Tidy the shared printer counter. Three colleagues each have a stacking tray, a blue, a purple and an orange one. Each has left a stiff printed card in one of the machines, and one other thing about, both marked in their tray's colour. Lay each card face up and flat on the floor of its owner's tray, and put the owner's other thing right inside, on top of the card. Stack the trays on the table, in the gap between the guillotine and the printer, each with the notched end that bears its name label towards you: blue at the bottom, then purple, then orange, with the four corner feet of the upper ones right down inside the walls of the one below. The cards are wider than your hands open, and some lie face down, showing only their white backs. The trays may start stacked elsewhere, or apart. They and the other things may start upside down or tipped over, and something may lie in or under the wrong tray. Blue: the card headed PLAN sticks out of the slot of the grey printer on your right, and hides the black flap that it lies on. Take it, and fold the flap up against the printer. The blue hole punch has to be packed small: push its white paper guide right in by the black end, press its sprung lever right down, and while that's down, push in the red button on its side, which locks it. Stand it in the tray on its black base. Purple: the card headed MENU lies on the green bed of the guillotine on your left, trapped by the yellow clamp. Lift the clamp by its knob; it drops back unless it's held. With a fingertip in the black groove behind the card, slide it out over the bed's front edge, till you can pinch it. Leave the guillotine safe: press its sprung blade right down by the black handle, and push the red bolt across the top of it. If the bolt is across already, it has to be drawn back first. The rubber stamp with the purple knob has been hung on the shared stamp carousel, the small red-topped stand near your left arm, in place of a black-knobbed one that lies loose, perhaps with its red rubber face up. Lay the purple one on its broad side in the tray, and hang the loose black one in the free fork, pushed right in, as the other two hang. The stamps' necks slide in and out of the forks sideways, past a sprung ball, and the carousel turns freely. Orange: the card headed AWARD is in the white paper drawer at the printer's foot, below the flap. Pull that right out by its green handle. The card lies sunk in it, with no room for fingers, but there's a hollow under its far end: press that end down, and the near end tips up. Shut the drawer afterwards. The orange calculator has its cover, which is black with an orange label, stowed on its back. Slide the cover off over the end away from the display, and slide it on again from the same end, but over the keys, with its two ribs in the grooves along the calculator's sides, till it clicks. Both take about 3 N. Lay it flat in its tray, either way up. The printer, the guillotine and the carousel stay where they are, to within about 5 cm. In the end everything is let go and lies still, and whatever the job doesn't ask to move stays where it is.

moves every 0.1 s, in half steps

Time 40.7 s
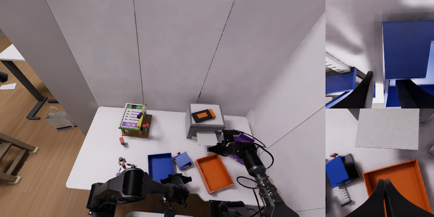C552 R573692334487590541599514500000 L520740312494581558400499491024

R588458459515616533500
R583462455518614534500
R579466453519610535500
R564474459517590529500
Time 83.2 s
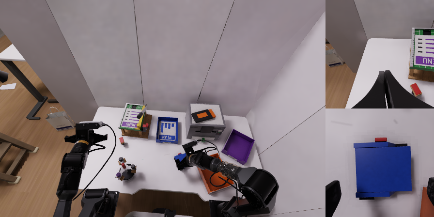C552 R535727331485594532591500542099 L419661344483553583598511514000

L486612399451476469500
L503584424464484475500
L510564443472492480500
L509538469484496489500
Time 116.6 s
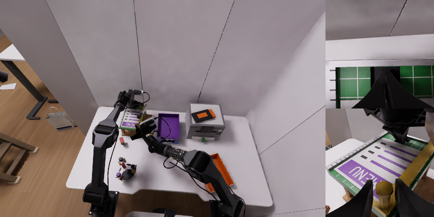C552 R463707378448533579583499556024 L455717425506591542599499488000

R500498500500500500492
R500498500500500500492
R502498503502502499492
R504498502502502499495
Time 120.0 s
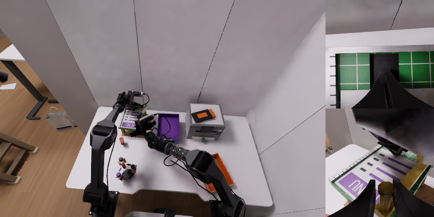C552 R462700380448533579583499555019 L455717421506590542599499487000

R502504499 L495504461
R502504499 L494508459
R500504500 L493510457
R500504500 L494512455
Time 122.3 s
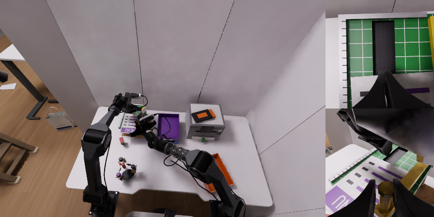C552 R462700380448533579583499556019 L453709409505591541599500488000

L502494503
L501496502
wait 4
R501510497 L485478486502498499500
R500518496 L470454474503496498500
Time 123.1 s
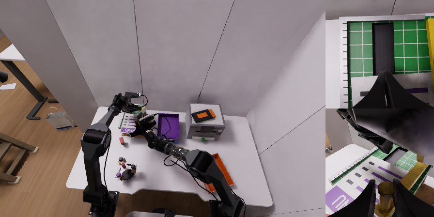C552 R462700380448533579583499556019 L453708410505591542599500488000

R500526493 L443420443508490498500
R499532491 L422396421511486498500
R499538491 L412392396513484499500
R498542489 L411396383513484499500
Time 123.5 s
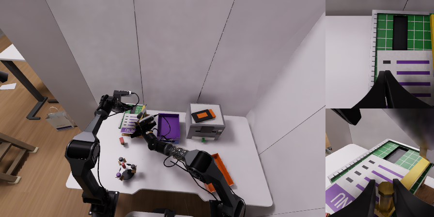C552 R462701379448531579583497556019 L441689396503587549600499495000

R499538491 L417410368513484499500
R499534491 L422422358513484499500
R500530493494500501500 L431442345513482499500
R500526496494500501500 L439456339514482501500
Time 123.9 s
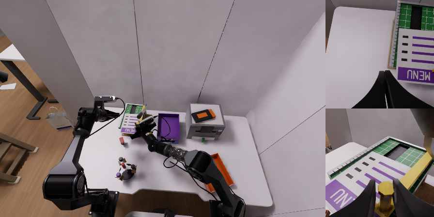C552 R462703379448531579583496556019 L428674373498582557600499505000

R500524496495500503518 L449478332515482502500
R500522496495500503518 L458494327515480502500
R513508471495500503510 L468516337515482502500
R522492443 L477532348515482502500
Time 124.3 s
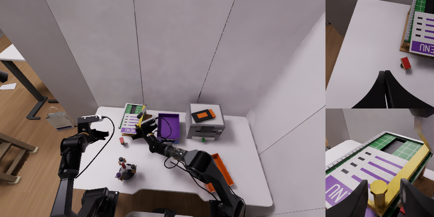C552 R464706379449532580584499554036 L421670347490576564599500516000

R540492423491506520500 L487538389511486503500
R549496415485514541500 L495538421507490500500
R526502426478518569500 L498524462503494501500
R503508442474518585500 L499516482
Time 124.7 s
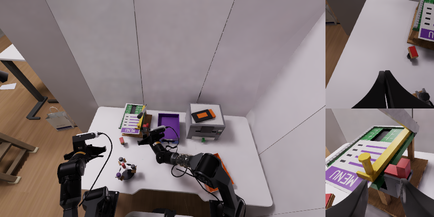C552 R475707369452530582588517545036 L418674331484571569597500522000

R475508454470512597500 L500508496
R459512459465508602500 L499508498
R450520455462500604500 L499508498
R447524450459496606500 L499508498
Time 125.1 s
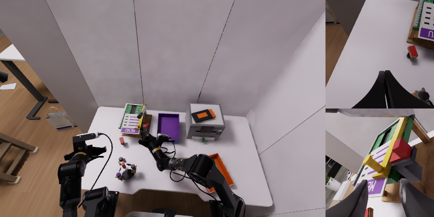C552 R474708366448516584566569528036 L419674331484571569597500522000

R428522457456488606500 L499506498
R411520464455482604500
R408510478461480584500
R414502484471480564500
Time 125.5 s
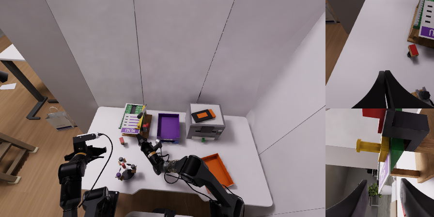C552 R465713364440502580512599506036 L419675331484572568597500523000

R440496485484486535500
R459496482493490516500
R474496480499492505500
R476494479501492502500
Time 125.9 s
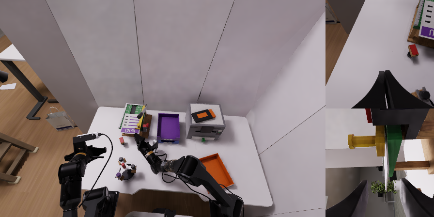C552 R461713364438500579500600501036 L419675331484572568597500523000

R476496479500492500500
R479496480502494499500
R481498483
R488500488
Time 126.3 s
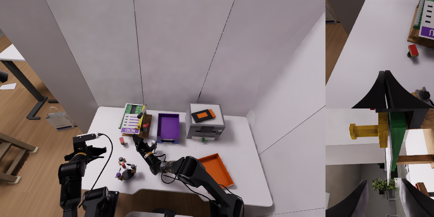C552 R459713362437498577499600501036 L419675331484572568597500523000

R494502494
hold
hold
hold
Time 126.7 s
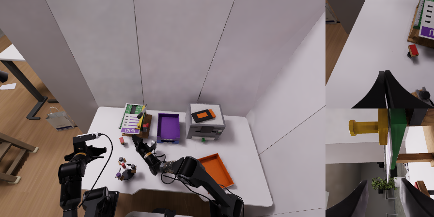C552 R459713362436499577500600502036 L419675331484572568597500523000

hold
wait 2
R488506514500498500500
R474510527
R470510536501498497500
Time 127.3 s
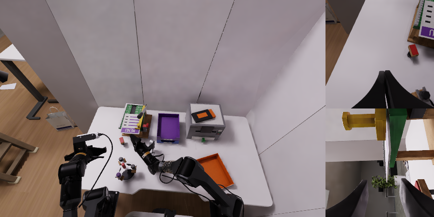C552 R456713362435498576500600502036 L419675331484572568597500523000

R475508540
R484504547
R489502548
R492500545
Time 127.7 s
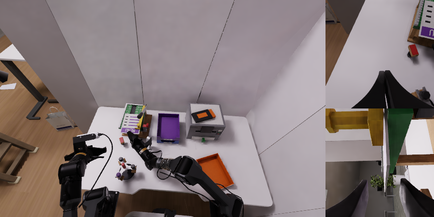C552 R451714368434499575501600502036 L419675331484572568597500523000

R491502540
R496500528
R501502518
R507502512
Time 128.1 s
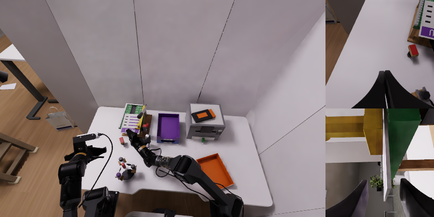C552 R449715372434500575501600502036 L419675331484572568597500523000

R508500509
R508500509
R509500511
R508500509501500502464
R506500506501500502464
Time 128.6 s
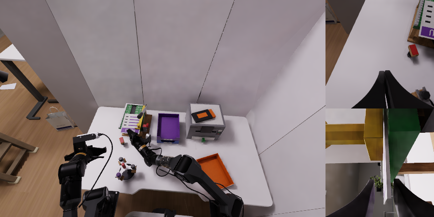C552 R449714373434499576501600502011 L419675331484572568597500523000

R501500502498500501479
hold
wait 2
R499504482
R498502466
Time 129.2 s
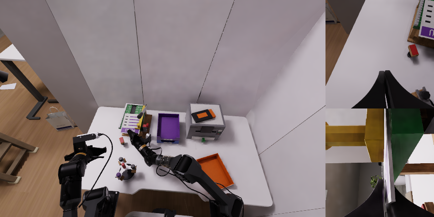C552 R450714372434499575501600502002 L419675331484572568597500523000

R499490447487500501499
R498478431475500501499
R493464422463500504499
R490456420454498504499
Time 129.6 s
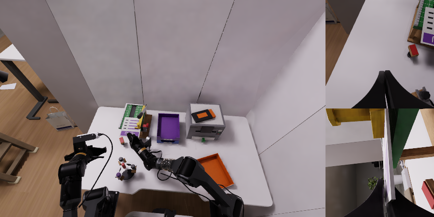C552 R450710364436509576500599489002 L419675331484572568597500523000

R490452420448496503499
R490452420446496504499
R490460413455498503499
R490470408466498502499
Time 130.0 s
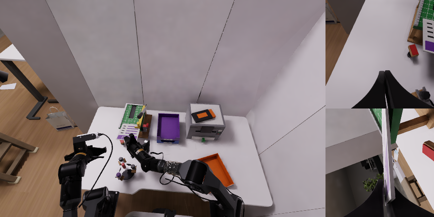C552 R449703355435525572498594466002 L419675331484572568597500523000

R493472422479498501499
R495470440488498500499
R498476466
R500482484
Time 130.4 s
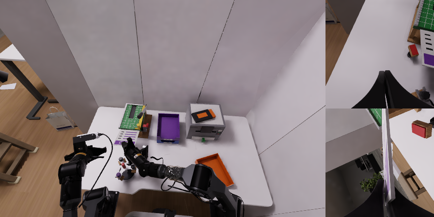C552 R448699345435531569498590457002 L419675331484572568597500523000

R500488493
R500490493
R500490493
R500490493
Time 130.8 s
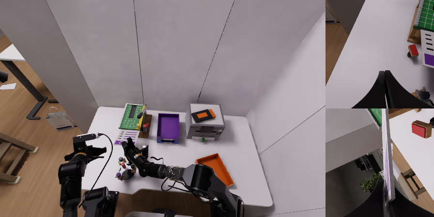C552 R448699345435531569498590457002 L419675331484572568597500523000

R499490494
R497492495
R498496497
hold
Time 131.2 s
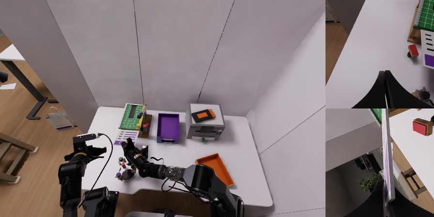C552 R448698344435531569498590457002 L419675331484572568597500523000

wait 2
R529496490514492492499
R559494479527486484499
R597490468547478474499 L479498524505502513540
R619482462560472469499 L459494545510504529540
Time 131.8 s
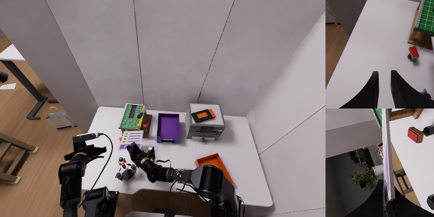C552 R459698338431529566513595472002 L418675333482569570597502522024

R639476456572466464499 L444488589517516555526
R650472455577464461499 L439484620522528576506
R657472451580460459499 L479486636528548581500
R658474448584458457499 L519490638527564580500
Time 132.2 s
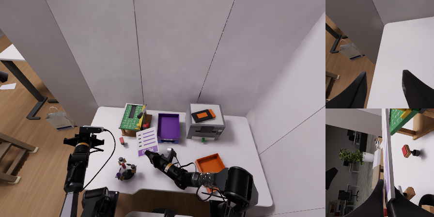C552 R481695330424522561535593510002 L410673348471554579594533512039

R647480454587456455499 L573506619524578567500
R633486461588454452499 L607518601520586558500
R607496476588452452499 L636536568515590545500
R587506485587452450499 L653548542511592533500
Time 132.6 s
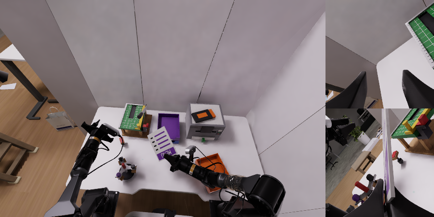C552 R507692324415517549549560564002 L429677366501536593570566474039

R564518506589448447499 L662562506503592521500
R551528519594446444499 L664564482500592512500
R530538543596444443499 L658566452497588502500
R514546559598442442499 L652566430493588497500
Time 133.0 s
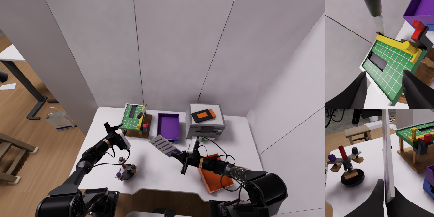C552 R515697328409525533534501594002 L457688360545537581544570444039

R507550570596444443499 L639560405489586490500
R506552573594446444499 L630552390487584487500
R509550562575458453499 L606540385484574484500
R509544550556470462499 L585530389484564484500
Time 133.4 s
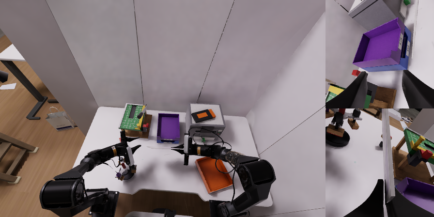C552 R515704338409536523503451587002 L476695344576537553520564426039

R507532528531484477499 L556518415487546487500
R505520516513492490499 L537512436489532490500
R504514507 L517508466494516494500
R503510505 L508506486495508496500
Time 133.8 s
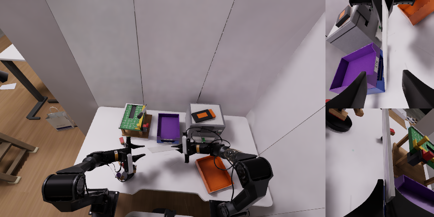C552 R516707341411541521491439579002 L483696331588534532507559420039

R503508505 L502506496
R504508507 L500506500
R505506504 L498504501
R503504501 L498504501
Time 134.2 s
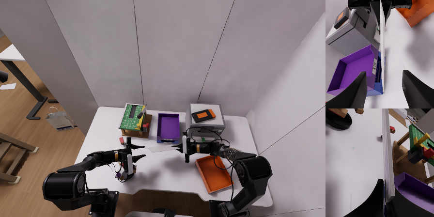C552 R517709341412542521491440580002 L484696330589533531506558419039

L499504503
hold
hold
hold
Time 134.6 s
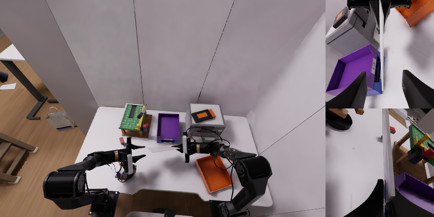C552 R517709341411541521491440580002 L484697330589534531506558419039

hold
hold
L519502505501498502500
L541506510
L550510514504496502500
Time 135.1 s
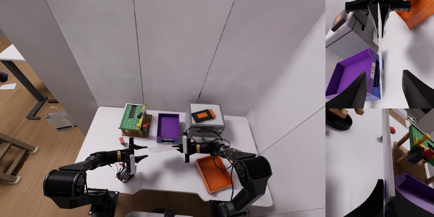C552 R517708341411541521491440580002 L488697330590533530506558419039

L552510520505494504500
L539510523505494504500
L529508522502494503500
L516506516
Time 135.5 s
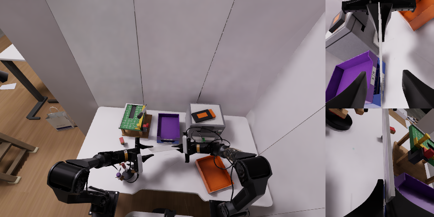C552 R517708341411541521491440580002 L494699332589534532507559419039

L509502511
L502500508
L501500506
L501500506
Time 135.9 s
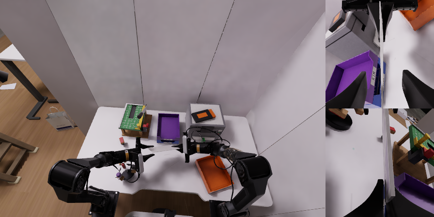C552 R517708341411541521491440580002 L495699333588534533507559419039

L501500506
L500500504503500501461
L499500503503500501461
L499500503501500502477
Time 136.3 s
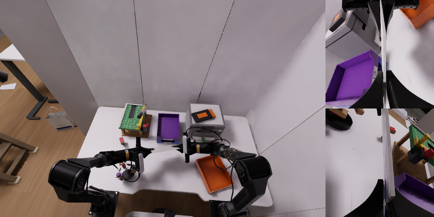C552 R517709341411541521491440580002 L495699333588534533507560420002

hold
hold
hold
hold
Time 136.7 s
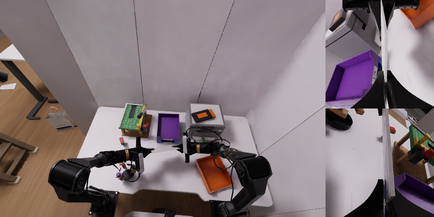C552 R517709341411541521491440580002 L495699333588534533507559420001

hold
hold
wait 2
R498500501500502500521
R498498501500502500521
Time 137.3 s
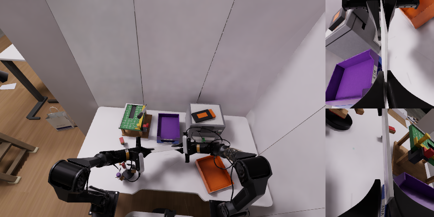C552 R517709341411541521491440580008 L495700334588535533507559420002

R500500500500500500513
L502496496
L502494496
L502496496
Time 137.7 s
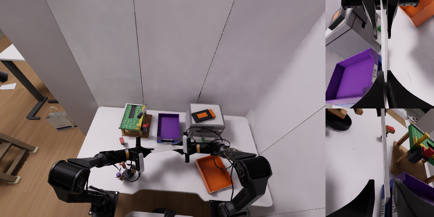C552 R517708341411541521492441580021 L495700334587535534507560420002

R528494493498500497500 L501498497
R556488485497500495500 L501498497
R591464473501510495500
R611442464510518494500
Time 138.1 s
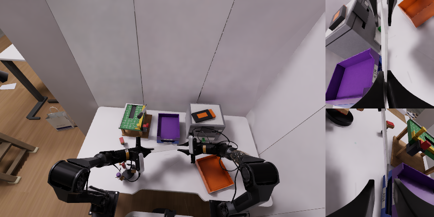C552 R527705339413543525494441581021 L495700334587535534507560420002

R605442472520544490500
R591454485525564487500
R594478498521580485500 L510488513483488480499
R608492510519588484500 L517474529468476461499
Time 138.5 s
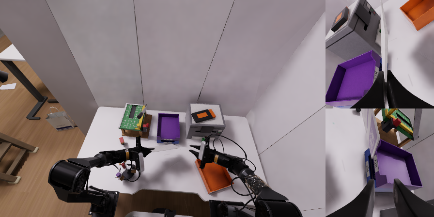C552 R540698336426543553513433573021 L495699334588533534508559420002

R628506508508592486500 L526462547448460440499
R640514500499592487500 L529454560436452428499
R648518491489592493500 L530452566431446423499
R653518483481592500500 L528454570430446421499
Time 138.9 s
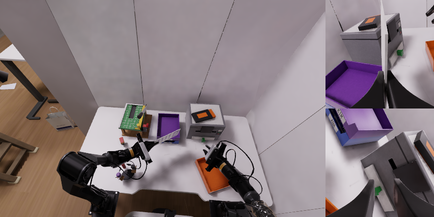C552 R563699337471546584546430555021 L501689344586512550548515414002

R643506475473588509500 L528464574429444419499
R630496469467584519500 L526472575429444419499
R601470463465578535500 L526490575429444419499
R574448460465568547500 L525504573430444421499
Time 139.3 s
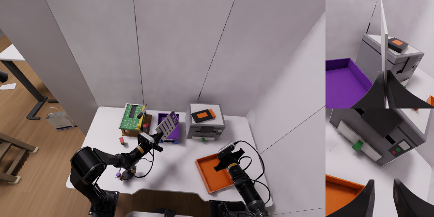C552 R583698333505560580576446536021 L505685357569502572566458438002

R529422459468552556500 L526522571430444421499
R495404461471538561500 L527538568430444421499
R476414468481520551500 L528560567428446422499
R471432475488508538500 L529574564426448423499
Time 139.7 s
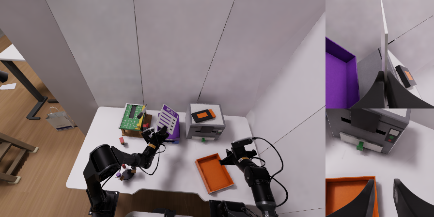C552 R584683328501571570595477522021 L507690370544507590549414483002

R481462483493500520500 L530580561427450425499
R490480492498500508500 L533582555428452426499
R498490497 L528570544441462440499
R501490497 L525558530453472453499
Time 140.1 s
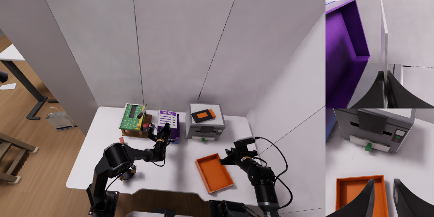C552 R582680327497573568596484522021 L510702379524525594510403524002

R502490499 L517538513471486475499
R502490499 L510524506484494489499
R502492499 L507516500492500498499
R500494500 L507512500
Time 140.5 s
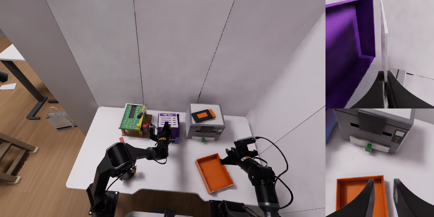C552 R582679327497573569596484522021 L511705380522531593500405532002

R500498500 L507512500
L507510500
L506508499
L504504500
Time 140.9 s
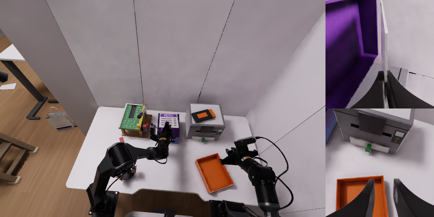C552 R582679327497572569596484522021 L512706380523532592501406533002

hold
hold
hold
hold
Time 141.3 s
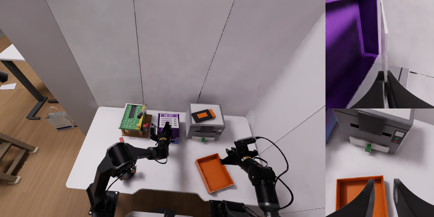C552 R582679327497572569596483522021 L512706380523533592501406533002

L501516502
L499530503
L500544504
L500546504
